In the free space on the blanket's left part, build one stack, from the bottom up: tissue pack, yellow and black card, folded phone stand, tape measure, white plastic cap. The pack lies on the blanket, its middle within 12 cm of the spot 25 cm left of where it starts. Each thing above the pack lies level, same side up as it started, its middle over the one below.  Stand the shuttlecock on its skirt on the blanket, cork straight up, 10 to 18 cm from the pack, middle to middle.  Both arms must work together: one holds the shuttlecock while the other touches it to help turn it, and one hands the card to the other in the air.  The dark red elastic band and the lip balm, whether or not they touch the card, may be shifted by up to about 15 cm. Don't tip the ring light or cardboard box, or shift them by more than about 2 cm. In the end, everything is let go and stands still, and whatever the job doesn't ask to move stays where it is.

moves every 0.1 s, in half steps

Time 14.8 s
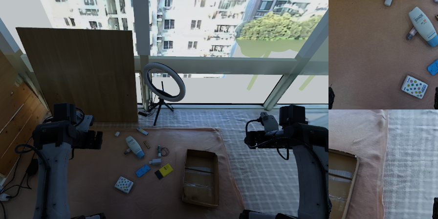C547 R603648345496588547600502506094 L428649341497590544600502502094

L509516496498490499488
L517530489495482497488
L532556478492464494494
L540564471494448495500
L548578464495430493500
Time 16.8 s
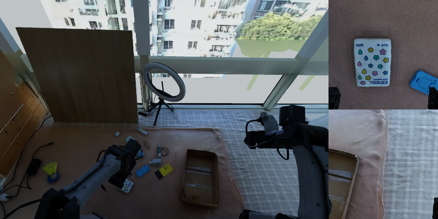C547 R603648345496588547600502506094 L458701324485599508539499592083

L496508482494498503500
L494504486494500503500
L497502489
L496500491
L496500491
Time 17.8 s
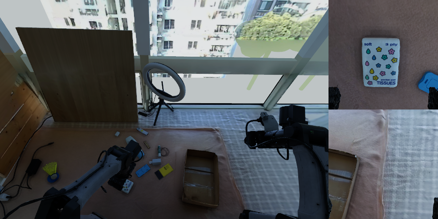C547 R603648345496588547600502506094 L457702322484599505539502592083

hold
L498518499
L498536499
L497560496
L502572505506500497500
L506570514509500496500
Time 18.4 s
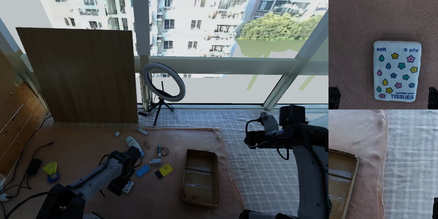C547 R603648345496588547600502506094 L455711318481598499539508592083

L509560523512500495500
L511546531514500494500
L511536531514500494500
L510530528513500493500
L508528524512500495500
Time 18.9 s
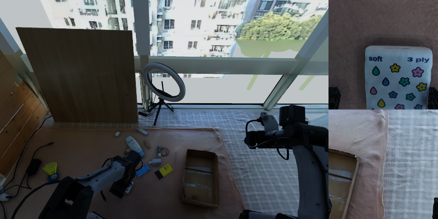C547 R603648345496588547600502506094 L456720318482598501539506592083

L507520522509500496500
L506512519509500496500
L506504519509500496500
L505502516508500497500
L503502515508500497500
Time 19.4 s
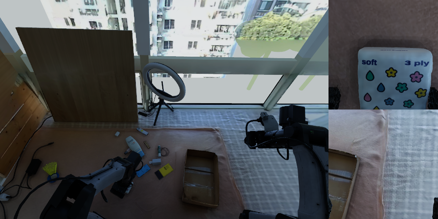C547 R603648345496588547600502506094 L457721319483599502539505592083

L503502515506500497500
L502502513505500498500
L501500507
L500500504
hold
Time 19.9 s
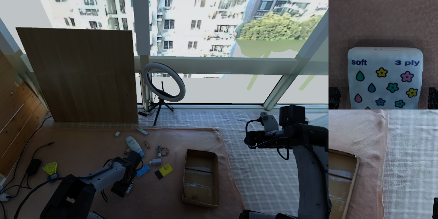C547 R603648345496588547600502506094 L457722321484599505539502592083

hold
hold
hold
L497500501500502500460
L498500499500502500460
L498500499500500500481
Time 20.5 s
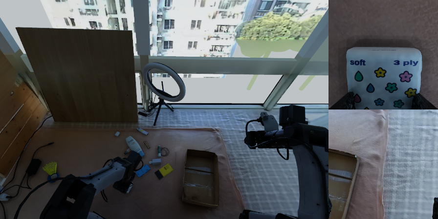C547 R603648345496588547600502506094 L457722321484599505539502592047

hold
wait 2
L500478500500510500500
L500458500500518500507
R482512500499506502482 L497422501500534500500
R467522498497510501482 L497388505502548501500
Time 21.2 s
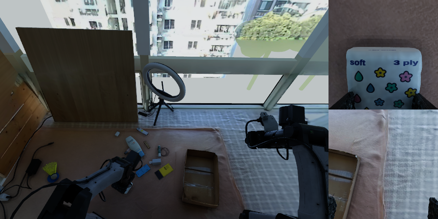C547 R602649345495589545600502506082 L457717321485599506548502588047

R438542497496520503491 L475382514503562499500
R422550498497530501500 L448392509499570502500
R404562497499544502500 L401430509493580505500
R397568503502556501500 L378456513491592504500
R391576506501566503500 L364474526493600501500
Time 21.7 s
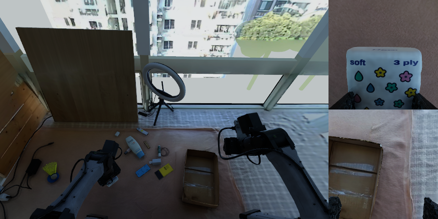C547 R580663342498593538600503497077 L437703324486599510574503567047

R390580512503572504500 L367478539497610496500
R388590516501574503500 L377484553505616496500
R386594515499574502500 L381492564507618495500
R383592511501574503500 L411508562512608495500
R381588508501572503500 L436516561516596495500
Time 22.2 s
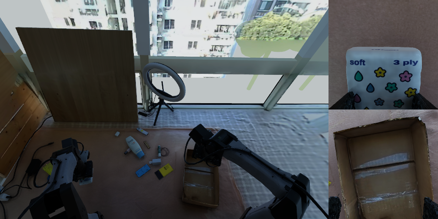C547 R555681342510595529594500467077 L412705326494600507596504526047

R373578510504568505500 L472524553518580496500
R370572511505566507500 L489528551520564497500
R373574506503564506500 L496534547519548499500
R374578499500562504500 L501546537515538497500
R388574493496556503500 L506548528512528495500
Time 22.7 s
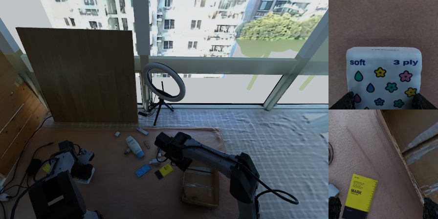C547 R522700345515596524575505434077 L408714329499599510599502487047

R405570484491550500500 L505542525512518495500
R438556476489542494500 L503534529513512496500
R463544472487534491500 L503532529513506496500
R495526470487522486500 L504522527513504496500
R516514470488514485500 L505512525512502495500
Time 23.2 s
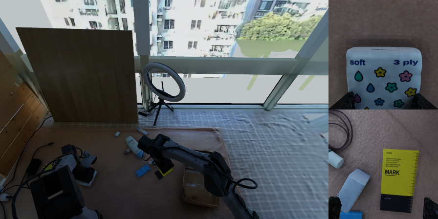C547 R506709346513597520560509420077 L408721330500599511598502482047

R527508469488508485500 L505502525512502495500
R528508472489504483500 L506500523510502494500
R525508475490502484500 L508500520508502493500
R525508475490502484500 L508500520508502493500
R523508478491500486500 L505500516507502495500
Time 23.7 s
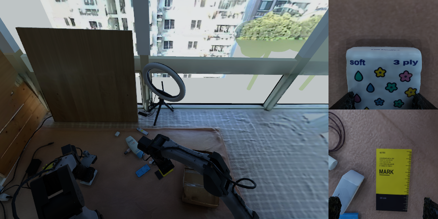C547 R507710344516597518557505418077 L408721331501599513598501482047

R521506482493500487500 L502498513506502497500
R515504488495500493500 L502498510
R510502494497500494500 L499498506
R504502497
hold
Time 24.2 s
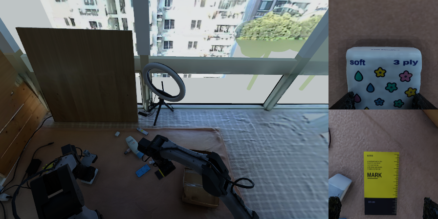C547 R509711342521597515557500418077 L409722332503599516598500481047

L497496501
L497496501
L497496501
L497496501
L497498501
L499496502
L499498502
L499498502
L496496503
L498496504
L498498504
hold
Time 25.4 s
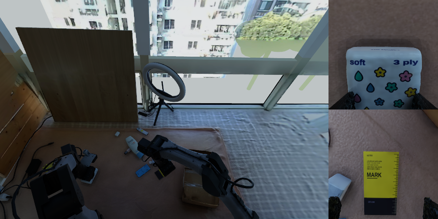C547 R509711342521597515558500418077 L408721333503599516598501481047

hold
hold
R511512510499500502517 L500500500500500500531
R522526518498500504517 L501500498500500500531
R532542526497500505509 L501500498500500500516
R534544534499500511500
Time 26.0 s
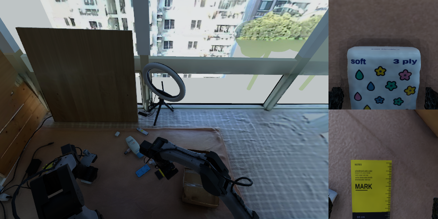C547 R513716341524596512558496418093 L408721333503599516598501481077

R518530539503500515500
R502516535506498519500
R486504527508496520500
R485502519507496517500
R485500515505498516500
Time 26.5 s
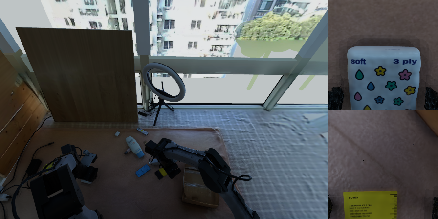C547 R517724345524597511557495418093 L408721333503599516598501481077

R486500513506498514500
R489506512504498513500
R489510512504498513500
R489510512503498511500
R489510512503498511500
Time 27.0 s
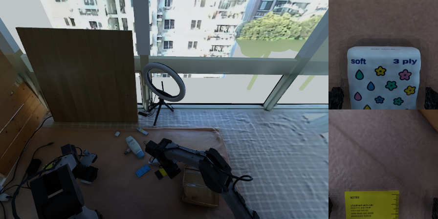C547 R517725345523597511557496418093 L408721333503599516598501481077

R489508512503498511500
R489510512503498511500
R489510512503498511500
R489510512503498511500
R491510513503498511500
R491508513503498511500
R491510513503498511477
R489512512503498511477
R494510508500498509463
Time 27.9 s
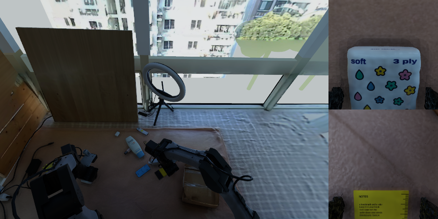C547 R515725347520597514557500418065 L408721333503599516598501481077

R500508500497498505474
R504508497496498503487
R505508496
R505506496
R505506496
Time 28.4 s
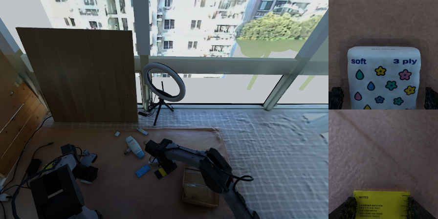C547 R515725347518597514558501419049 L408721333502599516598501481077

R505506496497500501507
R505506496
R505508496
R505506496
R505506496
R505508496
R505508496
R505508496
R505488496 L499478502504502500500
R503470495 L499454502510502498500
R499436493 L501414503518506496500
R498402490 L507384504524510492500
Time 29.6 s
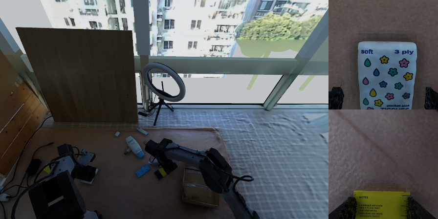C547 R515723347518597513558500419049 L407714332501597522598503481077

R489370487500496504500 L537372511532516487500
R487356477503488504500 L566376516537520485500
R488368467505468507500 L611410517536520483500
R485384460511448510500 L635440523534520482500
R489410465511440510500 L664468523533518479500
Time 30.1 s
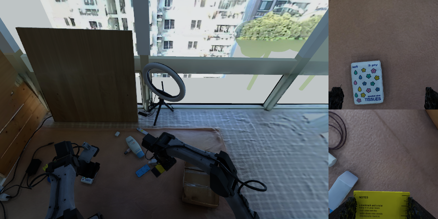C547 R510704343511598518570505428049 L422694335508589545595507469077

R489434478513440509500 L669484523534512477500
R482454495514448512500 L670480521541508478495
R477464501515456515500 L667470517547502479495
R477464506513470514500 L657466501549498480500
R477464509513482514500 L649462488551492480500
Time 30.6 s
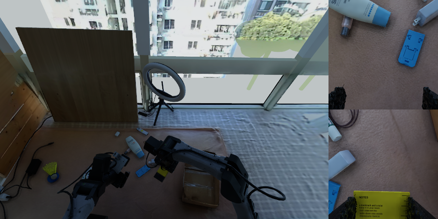C547 R510701340505598522586507449049 L461694330528575560586508450073

R479464509511490513500 L635462471551486480500
R483466507510494512500 L625460459551482477500
R486466506510496512500 L604456464549474476500
R486466506510496512500 L588450474548468473500
R489470503509498509500 L563452492542464472500
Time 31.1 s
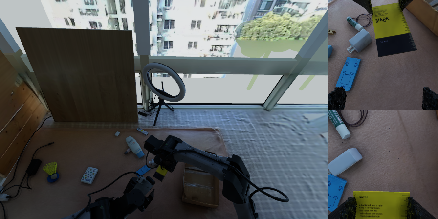C547 R509698340501597524587511452049 L490693313541557571579516440073

R494482503506498505500 L546456502535464473500
R498496504 L521458516526468473500
R500504504 L510460519519474476500
R503504504 L503464520513480480500
R503504504 L503474515508484484500
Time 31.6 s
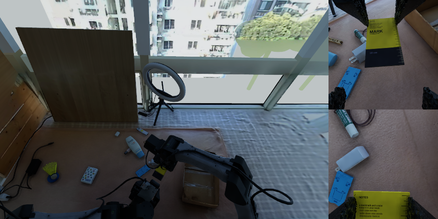C547 R508696340498597526587514453049 L494690313537548580585518450073

R503504504 L503478511506488488500
R504504502 L504480509506490488500
R502504501 L505484507505492491500
R502504501 L507488504504496493500
L506492501
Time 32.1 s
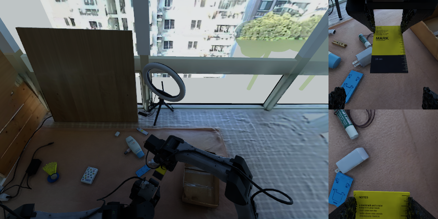C547 R508696341499596526587514453049 L494688315535544583588515455073

L504492500
L503496499
hold
hold
L510506512
L518512525
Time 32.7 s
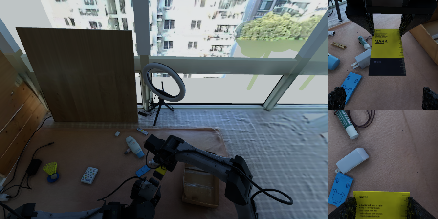C547 R508696341499596526587514453049 L495687315535542584589513456073

L528522542498502499500
L535534550
L536534544498508499500
L534530534500512500500
L533520528502512496500
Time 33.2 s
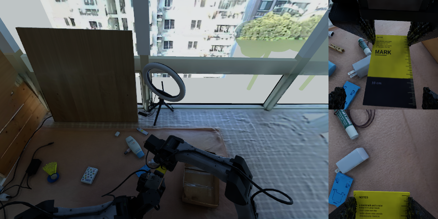C547 R508696341499596526587514453049 L499692325532543585591513460073

L528520528501512498500
L520518517500512500500
L512514506499512502500
L508510497499512502500
L503514495498510504500
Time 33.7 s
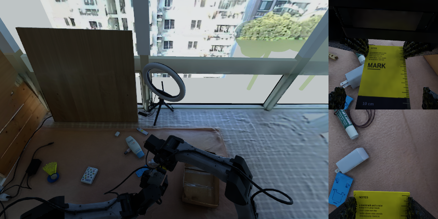C547 R508696341499596526587514453049 L502693328535541585590511458073

L500518496497508505500
L497518496496506507500
L499516497497506505500
L499512497498504504500
L499508497
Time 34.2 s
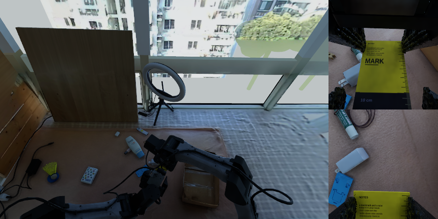C547 R508696341499596526587514453049 L502695328536542583589512455073

hold
hold
hold
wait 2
L499500502500500500472
L499500502500500500472
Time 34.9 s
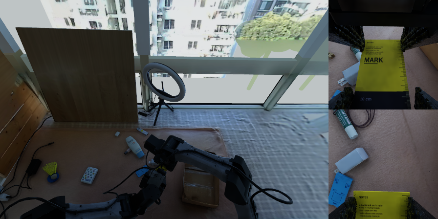C547 R508697341499597526587514453049 L502695328536543583588512455054

L500500500500500500486
hold
hold
hold
R500498500499502502522 L500498500500500500506
R500498500499502502522
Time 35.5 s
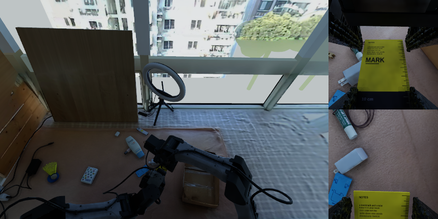C547 R508697341499597526587513453064 L502695328536543583588512455049

R498498499499500502513
R498498499
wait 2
R500496500500498504500
R499494502500496509500
R500488500500492513500 L480500508500498500500
R501480498501488521500 L459500517
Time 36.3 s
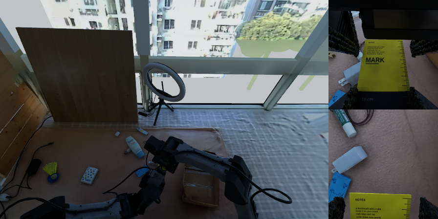C547 R508699340497597525588514454070 L501695329536543583589512455049

R501462503503484529500 L421500531499494497500
R500446504505482534500 L394500539499492497500
R511442501504478536500 L353510552497486501500
R530448491500476530500 L317528560495478509500
R547456475496472525500 L282550555491466518500
